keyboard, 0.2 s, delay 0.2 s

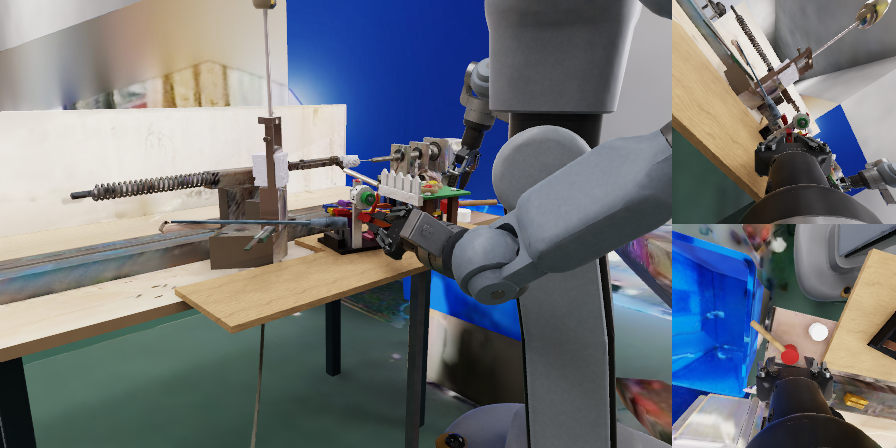R 309 251 1328, -21 96 16, -59 0 -81, 68. L 62 223 911, -47 1 88, 48 -83 27, 14. Camera 307, 0 25 97, 100 0 0

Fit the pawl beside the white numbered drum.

L> a1 f3 s1 i4 l7 x14
